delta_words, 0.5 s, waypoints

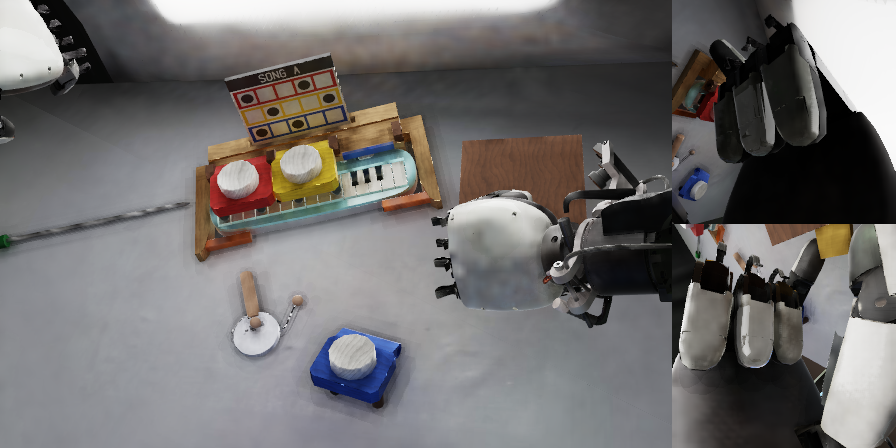R 31 651 439, 2 99 14, 99 0 -14, 22, tips 39 97 68, 42 49 74, 22 76 5, 36 77 -8, 48 76 -26. L -457 528 634, 1 100 0, 70 0 71, 53, tips 36 -106 67, 36 -27 70, 23 -70 6, 37 -68 -8, 51 -65 -21. Camera 719, -18 77 61, 98 22 0

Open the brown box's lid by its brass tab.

R right 2 up 45 away 8 tipaway 3 tipright 1 close 8t500500500i500499500l500500500 L right 0 open 7t500500500i500499500
